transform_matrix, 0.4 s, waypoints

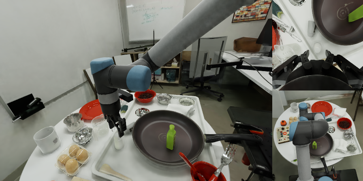R 678 68 105, -1 0 -100, -89 46 0, 64. Camera 443 386 473, 33 -83 -44, -94 -33 -8
matrix: -0.455 -0.890 -0.005 0.678 -0.890 0.455 -0.004 0.068 0.006 0.003 -1.000 0.105; gripper: 0.064

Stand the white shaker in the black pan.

matrix: -0.457 -0.890 -0.005 0.678 -0.890 0.457 -0.003 0.068 0.005 0.003 -1.000 0.087
